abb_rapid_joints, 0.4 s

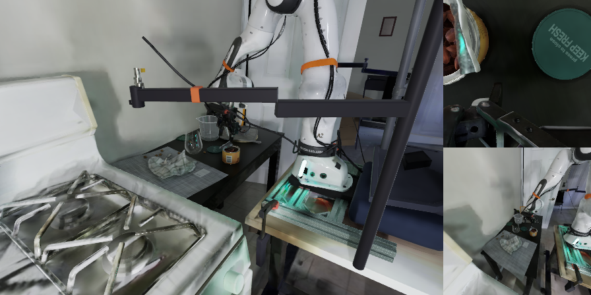R joints -5 13 -4 -146 27 158 75, 450 -70 67, 6 15 -99, 94 -35 0, 89. Camera -190 904 539, 51 -75 -41, -83 -56 0
MoveAbsJ [-5.2,13.1,-4.5,-145.6,26.8,158.4,75.4], vmax, fine, tool0;
g_MoveTo 88.8;

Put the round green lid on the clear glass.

MoveAbsJ [4.8,21.6,-12.8,-138.7,11.2,159.2,94.5], vmax, fine, tool0;
